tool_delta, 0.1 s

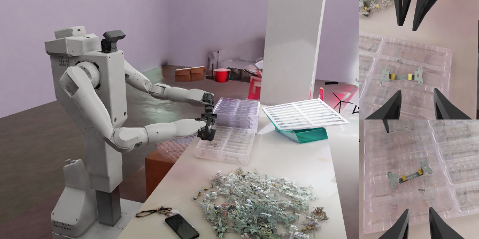R 189 773 1777, 36 67 65, 88 0 -48, 23. L 186 752 1902, -7 69 -72, -99 1 11, 37. Base. Camera 912, 0 34 94, 100 0 0

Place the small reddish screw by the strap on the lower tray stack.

R501501497500500500501 L501500497500500500501 B500500500
